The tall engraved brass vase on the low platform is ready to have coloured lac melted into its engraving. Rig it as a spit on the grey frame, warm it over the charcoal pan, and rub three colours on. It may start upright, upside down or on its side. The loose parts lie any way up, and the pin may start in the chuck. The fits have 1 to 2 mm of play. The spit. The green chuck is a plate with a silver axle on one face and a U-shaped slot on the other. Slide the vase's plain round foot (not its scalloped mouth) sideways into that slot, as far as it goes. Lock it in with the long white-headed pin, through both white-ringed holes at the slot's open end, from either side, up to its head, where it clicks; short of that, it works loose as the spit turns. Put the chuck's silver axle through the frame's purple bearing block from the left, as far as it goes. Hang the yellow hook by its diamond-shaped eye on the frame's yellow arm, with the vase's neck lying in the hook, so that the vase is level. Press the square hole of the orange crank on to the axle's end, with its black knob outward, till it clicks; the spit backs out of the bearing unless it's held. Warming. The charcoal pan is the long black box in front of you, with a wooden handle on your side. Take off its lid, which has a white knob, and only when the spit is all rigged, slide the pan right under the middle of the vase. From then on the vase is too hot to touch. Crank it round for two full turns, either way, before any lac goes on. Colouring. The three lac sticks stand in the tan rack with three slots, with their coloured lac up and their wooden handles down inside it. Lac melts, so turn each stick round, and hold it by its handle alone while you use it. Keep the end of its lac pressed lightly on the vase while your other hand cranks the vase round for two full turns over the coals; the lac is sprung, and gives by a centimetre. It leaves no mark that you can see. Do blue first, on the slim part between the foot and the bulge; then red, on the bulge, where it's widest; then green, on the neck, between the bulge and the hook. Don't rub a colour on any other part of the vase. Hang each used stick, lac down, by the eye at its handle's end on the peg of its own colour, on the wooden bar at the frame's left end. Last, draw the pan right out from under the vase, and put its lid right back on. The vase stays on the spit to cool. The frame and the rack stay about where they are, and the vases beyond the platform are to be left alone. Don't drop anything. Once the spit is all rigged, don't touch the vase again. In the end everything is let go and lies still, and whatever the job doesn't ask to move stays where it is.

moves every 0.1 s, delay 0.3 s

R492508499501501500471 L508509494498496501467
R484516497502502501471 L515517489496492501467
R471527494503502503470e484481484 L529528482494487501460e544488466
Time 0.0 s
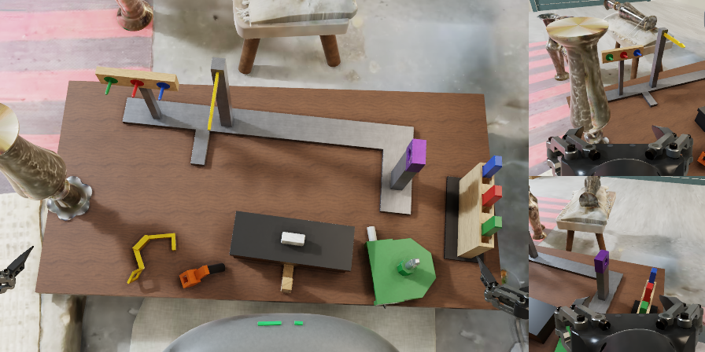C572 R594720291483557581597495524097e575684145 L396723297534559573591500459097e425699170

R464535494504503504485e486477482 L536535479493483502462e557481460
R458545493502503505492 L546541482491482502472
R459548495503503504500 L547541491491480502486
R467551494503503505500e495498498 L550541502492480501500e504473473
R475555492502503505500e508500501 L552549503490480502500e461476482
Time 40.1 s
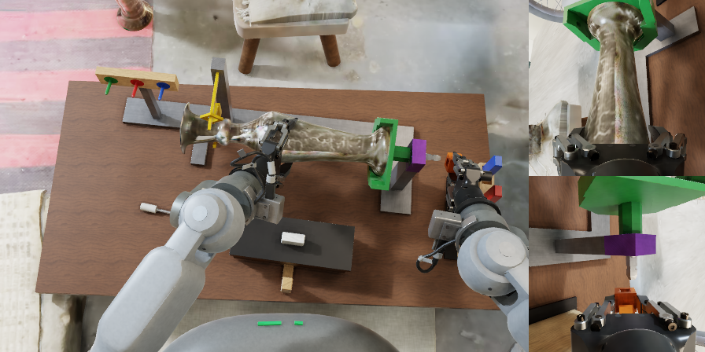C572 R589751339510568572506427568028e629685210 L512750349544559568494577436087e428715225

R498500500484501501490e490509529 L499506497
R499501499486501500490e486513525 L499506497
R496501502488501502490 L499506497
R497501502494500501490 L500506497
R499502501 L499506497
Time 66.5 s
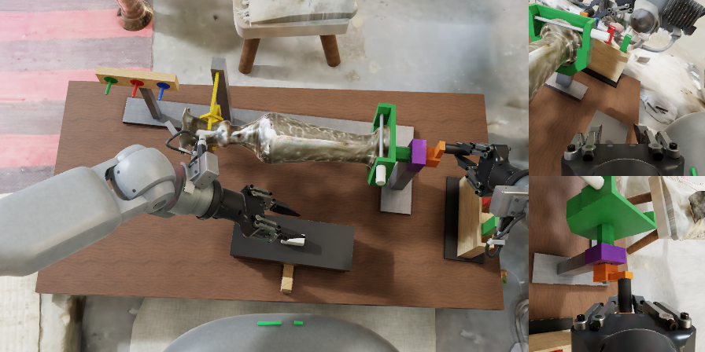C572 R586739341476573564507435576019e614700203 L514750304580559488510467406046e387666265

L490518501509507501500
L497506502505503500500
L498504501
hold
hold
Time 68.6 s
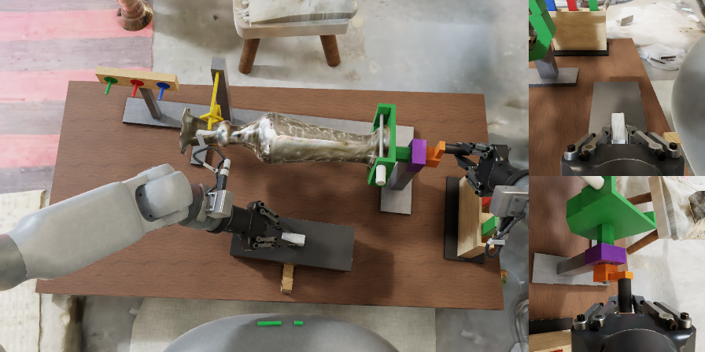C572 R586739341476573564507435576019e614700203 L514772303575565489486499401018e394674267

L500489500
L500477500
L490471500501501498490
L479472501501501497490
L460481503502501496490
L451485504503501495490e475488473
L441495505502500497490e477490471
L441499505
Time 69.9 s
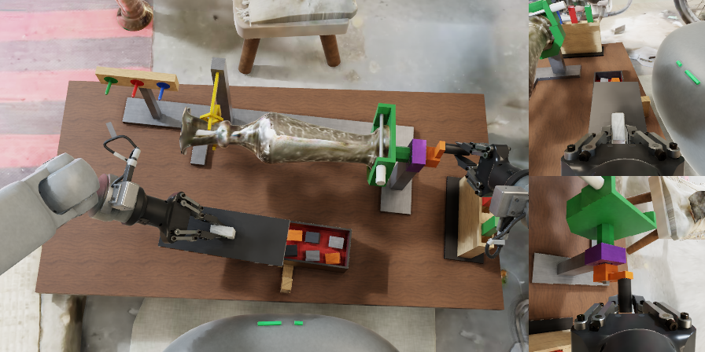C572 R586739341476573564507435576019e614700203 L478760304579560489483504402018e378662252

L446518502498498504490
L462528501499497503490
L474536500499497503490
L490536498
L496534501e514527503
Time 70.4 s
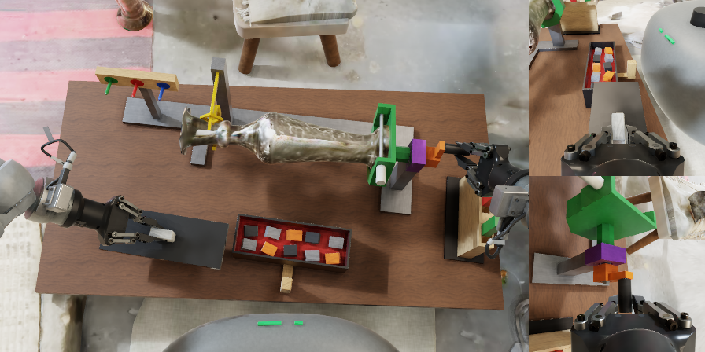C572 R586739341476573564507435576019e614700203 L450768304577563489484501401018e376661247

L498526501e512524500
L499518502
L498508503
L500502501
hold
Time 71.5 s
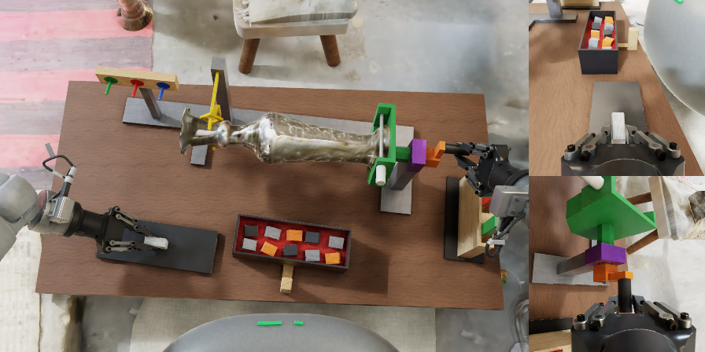C572 R586739341476573564507435576019e614700203 L445785304575565489486499401024e382672249

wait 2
L490492501
L481484503
L486479503499496503500
L498478502498493505500
L524477495495489509512
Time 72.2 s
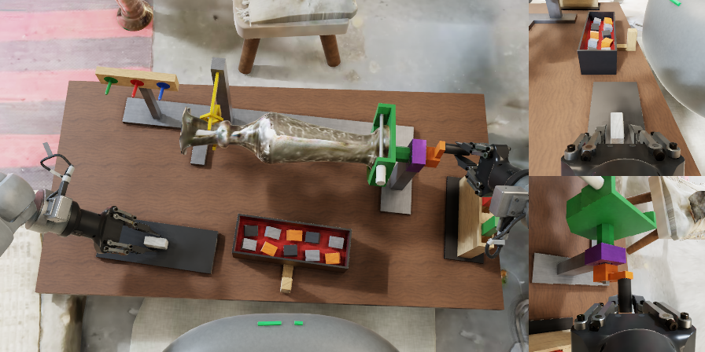C572 R586739341476573564507435576019e614700203 L443783304575565488486498401032e380670248

L541478493493484513512
L556474486492484514515e489484482
L559474484491482515509e495495489
L561476484492480514506
L560481482491479514500
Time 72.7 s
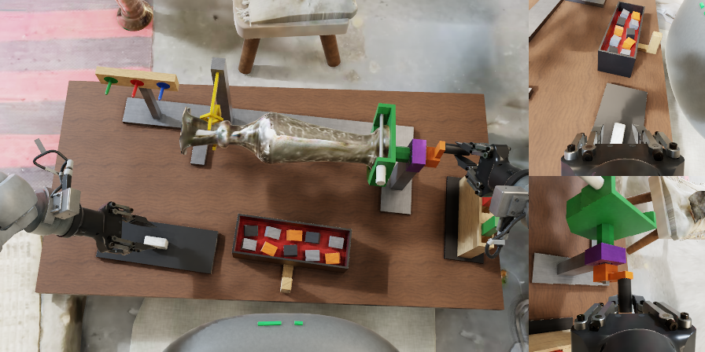C572 R586739341476573564507435576019e614700203 L447774304562579498512488401043e373659242

L558488479491477513500
L555493479492477513500
L543504475490470519500e542485583
L545508469488466522500e557509580
L547512463486462524500e572527576
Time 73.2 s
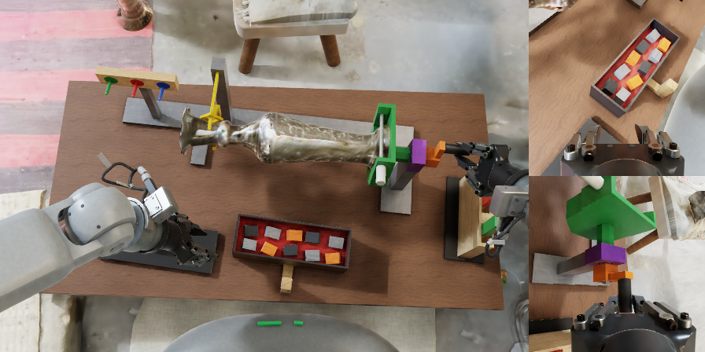C572 R586739341476573564507435576019e614700203 L475765299542591505552481417049e376657251

L549514457485459525500e586542569
L547514455485461524500e591547557
L544513456485464522500e591545543
L533508470490476514500e567528526
L521505491497488506500
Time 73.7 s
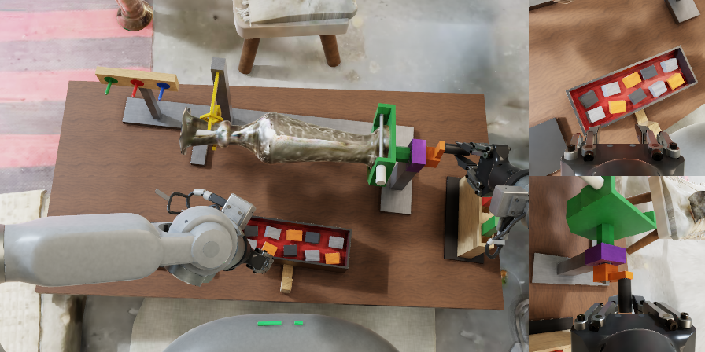C572 R586739341476573564507435576019e614700203 L497768292518598508589487456049e396662277

L504504501499494503500
L503501499
hold
hold
hold
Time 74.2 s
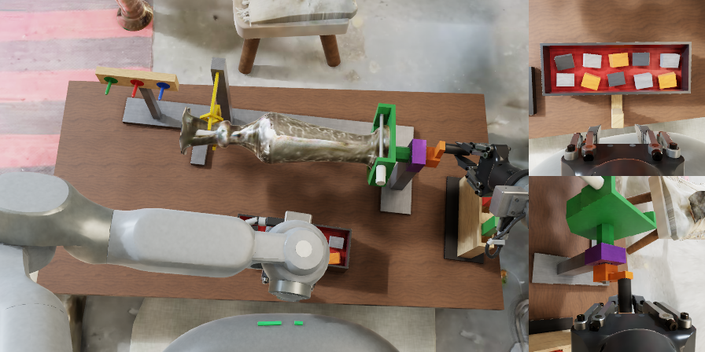C572 R586739341476573564507435576019e614700203 L509771282500600499599500486049e421673288

hold
L500509500500499500493
L501518499500499500493
L500523498500500501489
L500524499500500501492e509501503
L499521500500500500495e507498504
L498517501
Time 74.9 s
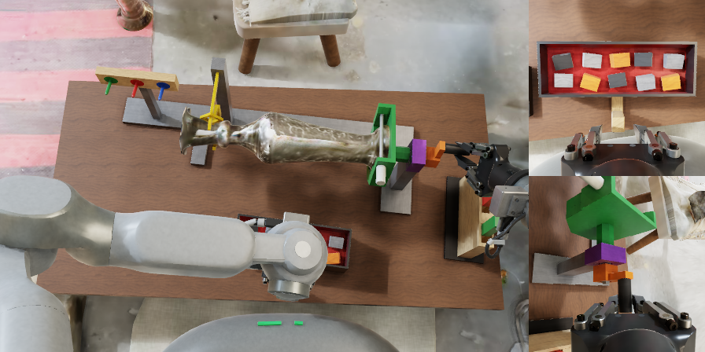C572 R586739341476573564507435576019e614700203 L510776282500600499599500487044e422675287

L499509501500500501462
L500503499500500501462
L500500500500500500474
L500500500500500500481
L500500500500500500481
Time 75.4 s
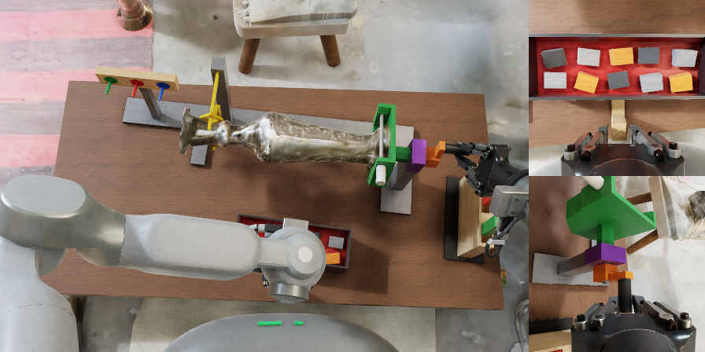C572 R586739341476573564507435576019e614700203 L509784282500600498599500487023e424676288

L500500500500500500481
L499496503501500500490
L499493507502500500490
L499493517505500499490
L500495526507500499490
L499497532509499499490e499490505
L499497535510499499490
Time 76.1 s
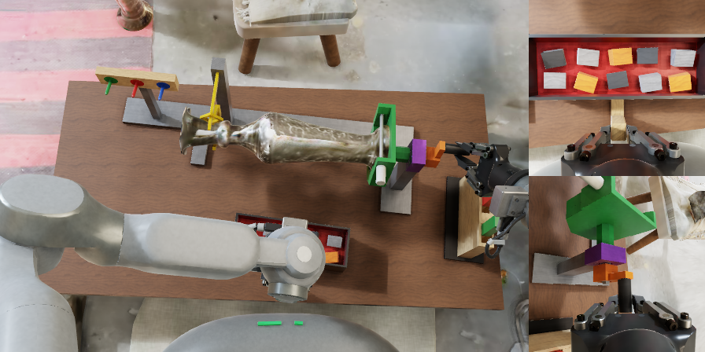C572 R586739341476573564507435576019e614700203 L509783283500600500599500487020e424675288

L497498537510499499490
L497498537509499499490
L496498536509499499490
L498497537510499499490
L497498537510499499490
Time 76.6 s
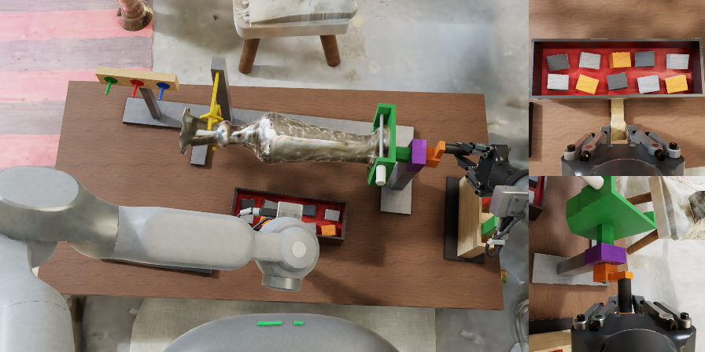C572 R586739341476573564507435576019e614700203 L508782298502599514599500488020e423672289

L498497537510499499490e496504496
L496497537509499499490e495506495
L497498535509499499490
L497498531508499499490
L497498524506499499490
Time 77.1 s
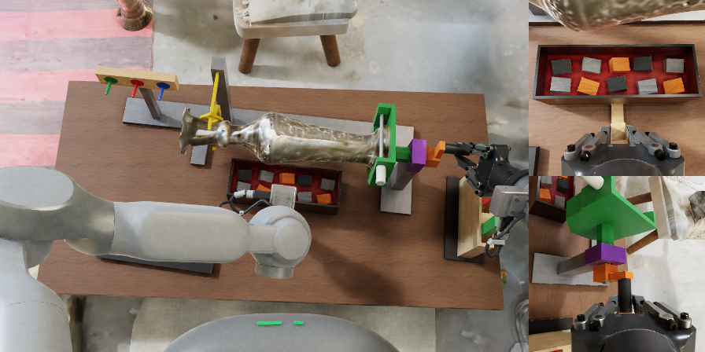C572 R586739341476573564507435576019e614700203 L507782316503595530599500488020e422671289

L498498514504499500490
L498498509
L499499505
L499499505
L499499504
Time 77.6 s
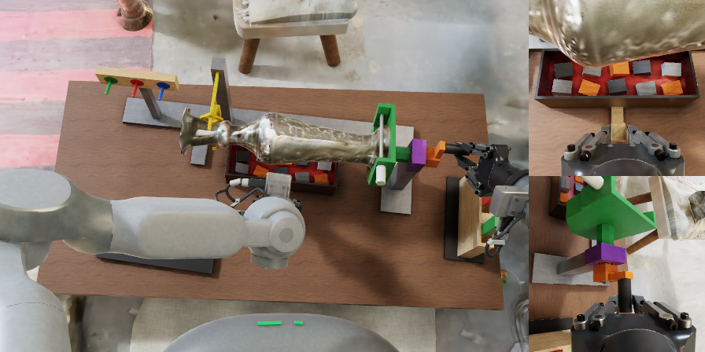C572 R586739341476573564507435576019e614700203 L506782326505592538599500489020e421672289

L499498504
L499498504
L499499504
L499499504
L499498504
L499498504
L499499504
L499499504
L499498504
L499498504
L499499504
L499499504
L499498504
L499498504
L499499504
L499499504
L499498504
L499498504
L499499504
L499499504
R501500504500500500507 L499498504501500500516
R502500508 L499498504501500500516
R503504512 L499499504501499500514
R503507515 L500500501500500500505
R502512515 L500488495
R502515514 L500477490
R502519509 L503466488502502495500
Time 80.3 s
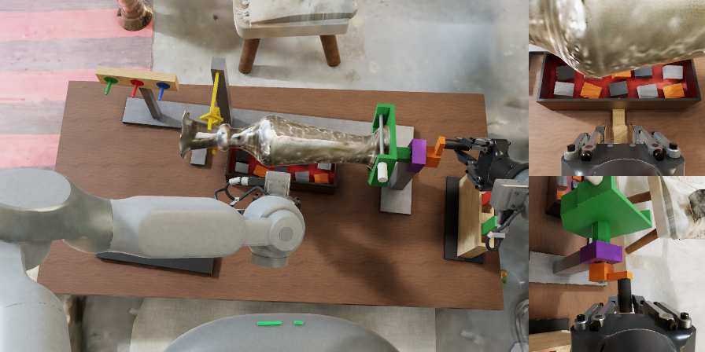C572 R586740344476573564507435576019e614700206 L506782327504592539599500490034e420671288

R501521506 L505461486503504492500
R501523501 L505461487505506488500e461491481
R500524496 L510461490507508483500e456493474
R500523490 L505465487506508483500
R499523486 L507464488506509483500
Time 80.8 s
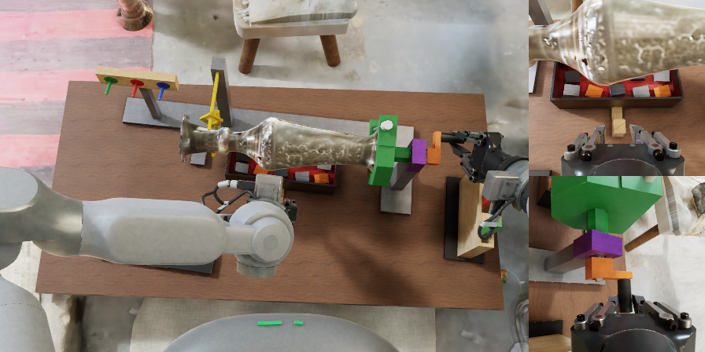C572 R587748350476572565507435575019e612702210 L506768323512590542599493486034e411666286

R498520482 L507464489506509483500
R497516479 L505464491506508483500
R497509478 L505464490507508483500e468491464
R497504478 L504465490507508484500e472493464
R497498479 L504466490506508483500
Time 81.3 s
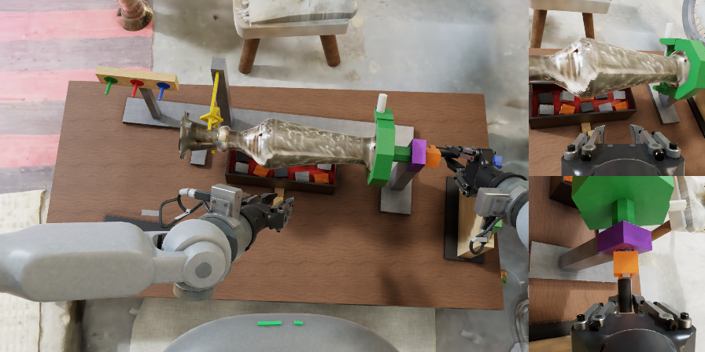C572 R587756345476572565508435575019e610702205 L510749319546574548588465468034e390660272

R498494480 L504464493507507483500
R498490483 L503466493507507484500
R499486485 L504466492506508484500
R499483488 L502467494506508484500
R500481491 L501467495507507484500e494501484
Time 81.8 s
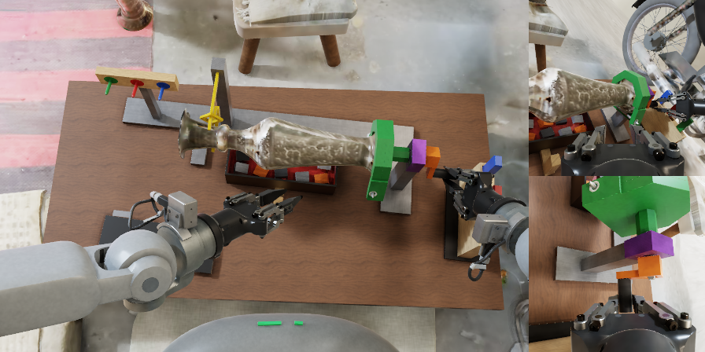C572 R585756335476573565508435576019e611700195 L513729314574549547567446450034e377654256

R500479497 L502467495507507484500e496505487
R501478501 L502467495507507483500
R501479506 L502467496507507484500
R502480510 L502470495506507485500
R502483514 L503476497505506488500
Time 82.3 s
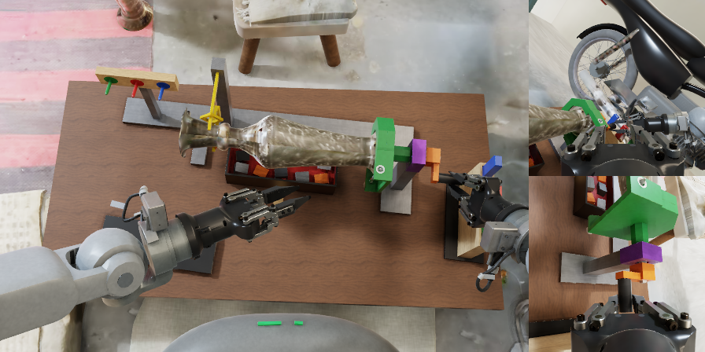C572 R585748330476573564508436576019e612698192 L515710310591516538539436434034e373653249

R503485517 L502485499504504492500
R503491519 L501492500502502496500
R503495520
R503501521 Le500504497
R503505520 Le500504497
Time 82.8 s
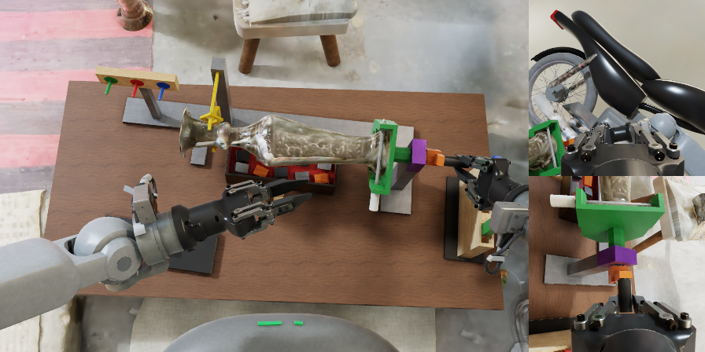C572 R585740336476573564507435576019e614698198 L516696307596493528517436425034e375656250

R503510518
R503513517
R502517513
R502520510
R501522505
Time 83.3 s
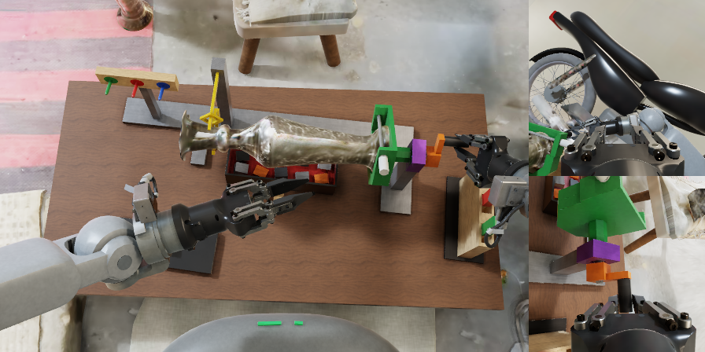C572 R587741346476573564507435576019e614700207 L516696307596492528517436425034e375656249

R501523501
R500523495
R500524491
R499522485
R498521481
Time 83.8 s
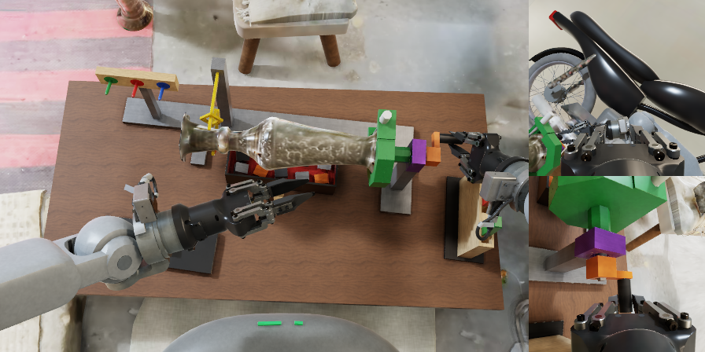C572 R587749350476572565507434575019e612702210 L516696307596492528517436425034e375656249

R497515479
R496509479
R497503479
R497499479
R498494480
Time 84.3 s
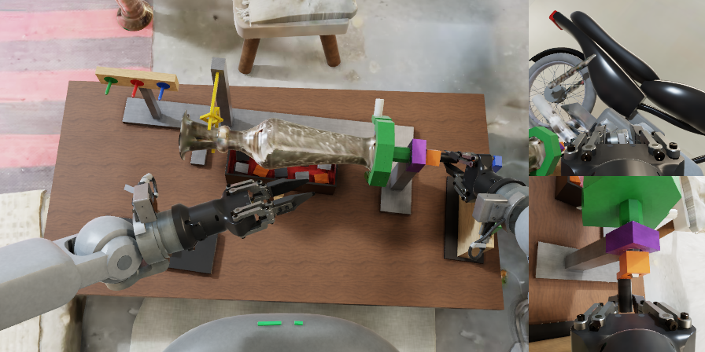C572 R587758343476572565508435576019e611702203 L516696307596492528517436425034e375657249

R498490481
R499486485
R499483488
R500481492
R500479496
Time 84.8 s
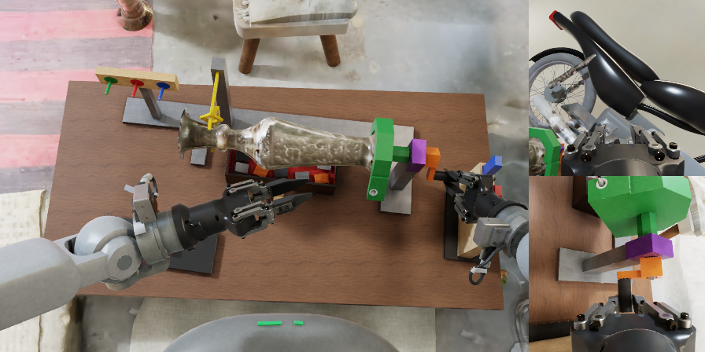C572 R585755333476573565508435576019e612699194 L516696307596492528517436425034e375657249

R501479502
R501479506
R502480511
R503481514
R503486517
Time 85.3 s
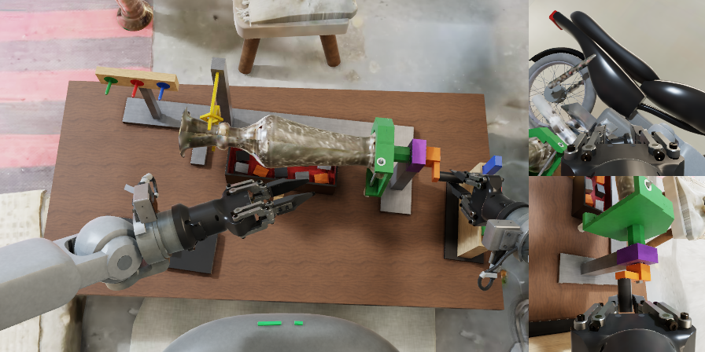C572 R585746331476573564508436576019e614697192 L516696307596492528517436425034e375657249

R503491519
R503496520
R503500520
R503506519
R503509519
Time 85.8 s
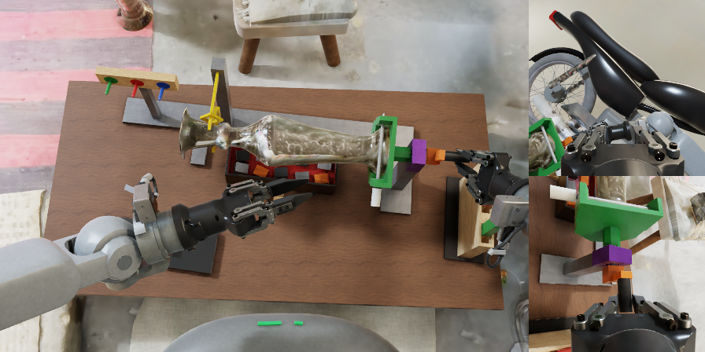C572 R586739339476573564507435576019e616698200 L516696307596492528517436425034e375657249

R503514516
R502517514
R502520509
R501522505
R501523500
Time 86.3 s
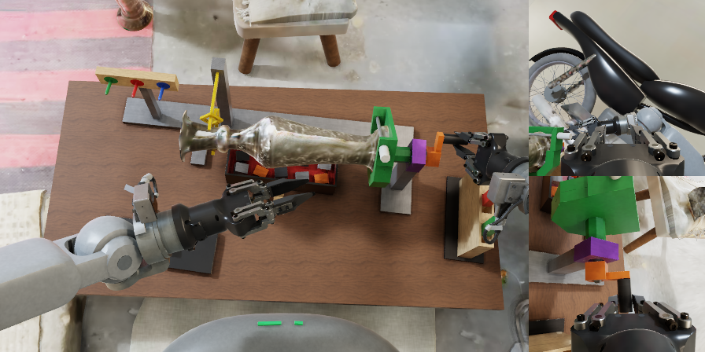C572 R587742348476573565507435576019e615699209 L516696307596492528517436425034e375657249

R500524496
R500522491
R499521488
R498516487
R498511488
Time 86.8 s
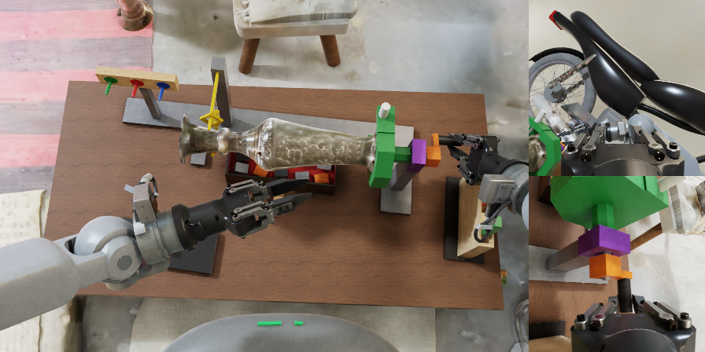C572 R587751349476572565507434575019e613701209 L516696307596492528517436425034e375657249

R499506493e503497494
R499502497
R500502498
R499502498
R499502498
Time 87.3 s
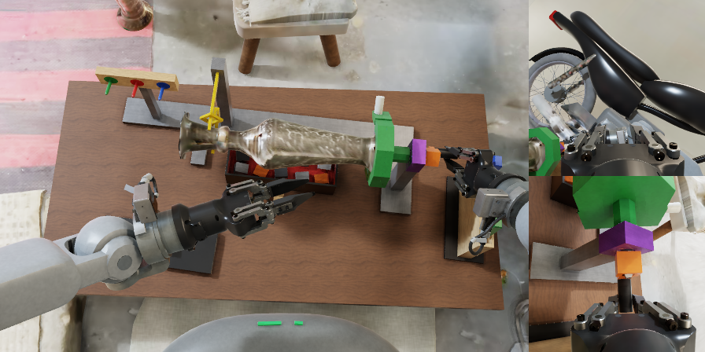C572 R587756346476572565508435575019e612701205 L516696307596492528517436425034e375657249

R499502498
R500502498
R500502498
R500501498
R500501499
R499501499
R499502499
R500501499
R500501499
R499501499
R499501499
R500501499
R499501499
R499501499
R500501499
R500501499
R499501499
R499501499
R500501499
R500501499
R499501499500500500516
R499501499500500500516
R500502499499500500512
R500502499
hold
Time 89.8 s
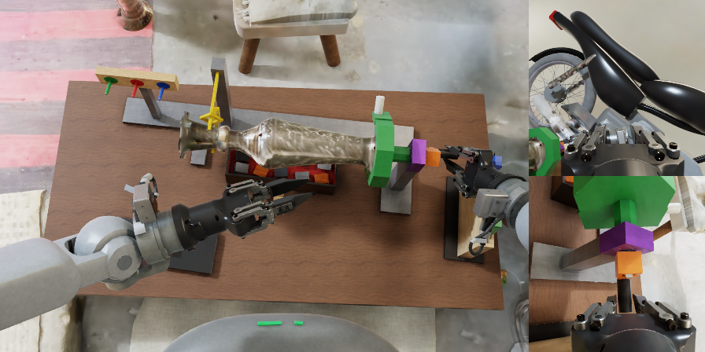C572 R587756345476572565508435575027e613701205 L516696307596492528517436425034e375657249

R500502498
R500502499
R504492490
R507481482
R515469481502494491500
R518462483503488483500
R521461486504482475500
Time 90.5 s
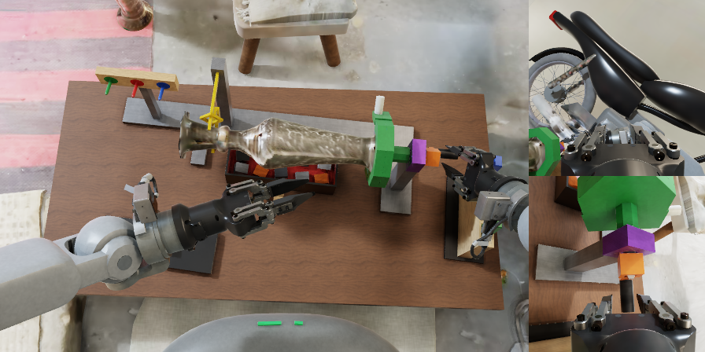C572 R587754342476573564508436576035e615699204 L516696307596492528517436425034e375657249

R522461489505477469500
R521467490504476467500
R520471491504476466500
R517481491504475466500
R515489491504475467500
